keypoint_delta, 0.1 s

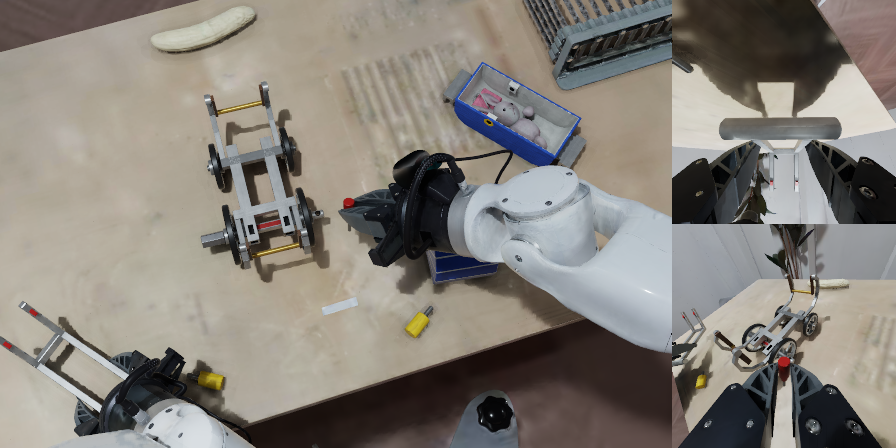R 23 900 362, -74 60 31, 55 28 78, 12. L -269 949 175, -64 65 42, -55 0 -84, 52. Camera 1003, 0 93 36, 100 0 0

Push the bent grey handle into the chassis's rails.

R495505509496492503479482488 L500500500508500512492500488
